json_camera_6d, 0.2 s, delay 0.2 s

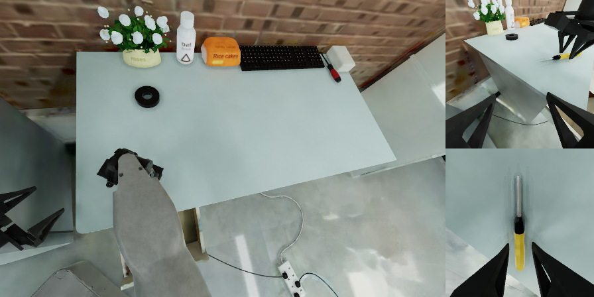R -219 114 544, -24 35 91, 32 -85 41, 40. L -441 132 469, 43 -53 73, 80 61 -2, 89. Camera 604, 23 -36 -90
{"right": {"position": [-0.219, 0.114, 0.544], "rotation": [-0.919, -0.385, -0.090, 0.317, -0.854, 0.413], "gripper": 0.040}, "left": {"position": [-0.441, 0.132, 0.469], "rotation": [0.430, -0.590, -0.683, 0.796, 0.605, -0.022], "gripper": 0.089}}

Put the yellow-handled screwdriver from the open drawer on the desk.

{"right": {"position": [-0.212, 0.105, 0.519], "rotation": [-0.913, -0.397, -0.094, 0.328, -0.852, 0.408], "gripper": 0.063}, "left": {"position": [-0.441, 0.132, 0.469], "rotation": [0.430, -0.591, -0.682, 0.795, 0.606, -0.023], "gripper": 0.089}}
